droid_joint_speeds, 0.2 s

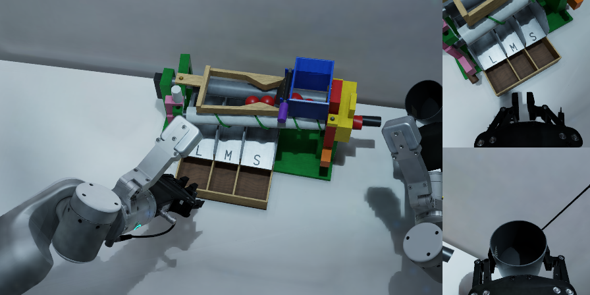R joints 43 36 -50 -73 18 15 -20, 708 -261 170, 100 0 -8, 5 -76 65, 60. L joints -53 45 58 -104 -88 51 31, 534 108 127, 61 -34 -72, -49 -87 0, 11. Camera 103 -15 1043, 48 8 -87, 15 -99 0

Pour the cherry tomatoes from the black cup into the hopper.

[-0.16, -0.10, 0.27, 0.15, 0.45, -0.18, 0.08, 0.73, 0.00, 0.00, 0.00, 0.00, 0.00, 0.00, 0.00, 0.84]
